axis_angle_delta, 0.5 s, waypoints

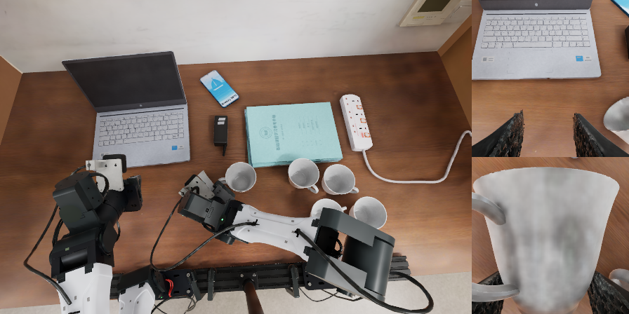R 232 99 39, 50 23 -83, 67 -71 21, 67. L 257 287 173, 70 0 -71, 1 -100 1, 42. Camera 66 25 789, 36 -2 -93, -6 -100 -1

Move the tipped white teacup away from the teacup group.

right position: 0.3 -0.2 -0.6; rotation: -0.85 -0.51 0.08 2.4; gripper: 5.4
left position: 0.0 0.0 0.1; rotation: 0.37 0.91 0.19 0.5; gripper: 4.2
